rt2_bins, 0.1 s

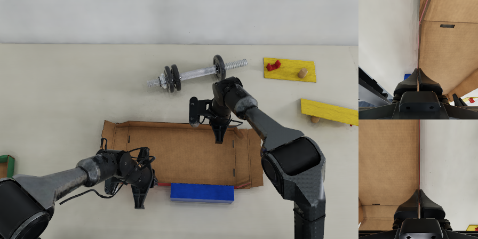R 395 -120 41, 1 0 -100, 100 -4 1, 3. L 210 70 40, 2 -34 -94, 100 -2 3, 3. Camera 11 0 909, 42 0 -91, 2 -100 1

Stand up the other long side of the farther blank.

0 129 128 128 128 128 127 255 128 128 128 128 128 128 255
